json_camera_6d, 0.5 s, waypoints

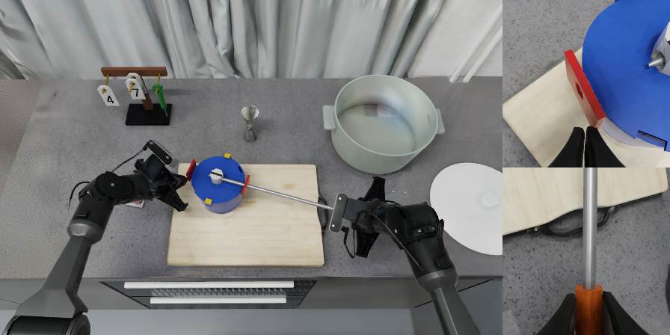R 228 104 787, -12 8 99, 27 -96 11, 16. L -166 31 851, 49 -7 87, 71 61 -36, 0. Camera 870, -1 -48 -87
{"right": {"position": [0.228, 0.104, 0.787], "rotation": [-0.957, -0.276, -0.093, 0.266, -0.958, 0.106], "gripper": 0.016}, "left": {"position": [-0.166, 0.031, 0.851], "rotation": [0.505, -0.790, -0.347, 0.708, 0.610, -0.356], "gripper": 0.000}}

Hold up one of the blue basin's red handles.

{"right": {"position": [0.216, 0.099, 0.788], "rotation": [-0.959, -0.269, -0.089, 0.261, -0.961, 0.097], "gripper": 0.000}, "left": {"position": [-0.166, 0.023, 0.844], "rotation": [0.500, -0.786, -0.365, 0.715, 0.612, -0.338], "gripper": 0.000}}
